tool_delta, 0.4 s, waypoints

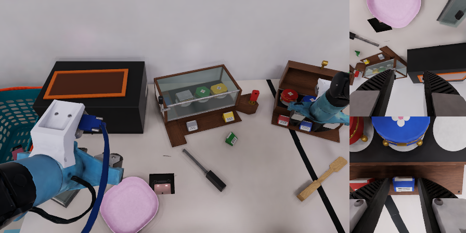R 425 586 442, 11 95 28, 93 0 -36, 47. L -148 387 216, 13 77 63, -98 0 20, 48. Camera 752, 0 77 63, 100 0 0

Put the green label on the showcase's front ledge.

R504495472500501497502 L500500500500500500501
